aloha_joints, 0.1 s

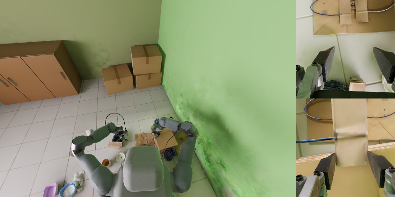R joints 25 63 -102 68 48 -11 -48, 498 -144 208, -11 23 -97, 99 13 -8, 47. L joints -15 -41 84 -75 -38 5 47, 484 187 223, 0 -47 -88, -100 0 0, 58. Camera -73 -1 1545, 66 -4 -75, -4 -100 3
[-0.264, -0.721, 1.459, -1.312, -0.666, 0.088, 0.820, 0.57, 0.442, 1.099, -1.784, 1.185, 0.832, -0.189, -0.831, 0.46]

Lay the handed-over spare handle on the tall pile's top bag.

[-0.241, -0.681, 1.470, -1.277, -0.636, -0.005, 0.812, 0.58, 0.445, 1.059, -1.807, 1.152, 0.800, -0.112, -0.864, 0.36]
